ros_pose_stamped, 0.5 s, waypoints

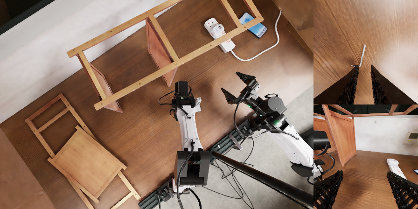R 244 -217 168, 98 16 -9, 16 -99 3, 94. L 276 25 30, -8 -4 -100, -92 40 6, 29. Camera 293 165 950, 8 -7 -99, -59 -80 1
right_pose: {position: {x: 0.2443, y: -0.2173, z: 0.1684}, orientation: {x: -0.735, y: -0.068, z: -0.674, w: 0.045}}
right_gripper: {position: 0.0937}
left_pose: {position: {x: 0.2756, y: 0.0252, z: 0.0303}, orientation: {x: 0.548, y: -0.835, z: -0.006, w: 0.043}}
left_gripper: {position: 0.0293}

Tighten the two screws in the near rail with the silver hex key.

right_pose: {position: {x: 0.2443, y: -0.2173, z: 0.1685}, orientation: {x: -0.734, y: -0.068, z: -0.674, w: 0.045}}
left_pose: {position: {x: 0.2791, y: 0.0184, z: 0.0417}, orientation: {x: 0.895, y: -0.443, z: -0.021, w: 0.053}}
left_gripper: {position: 0.0302}
